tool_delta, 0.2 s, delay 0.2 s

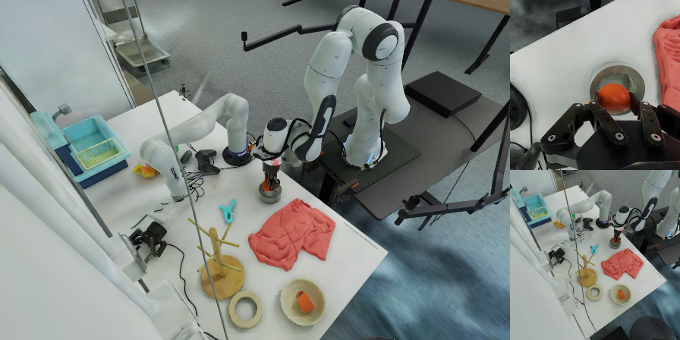R 65 977 760, -3 100 0, 34 1 -94, 52. Camera 1049, 0 76 65, 100 0 0

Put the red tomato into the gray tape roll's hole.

R500507513498504496460
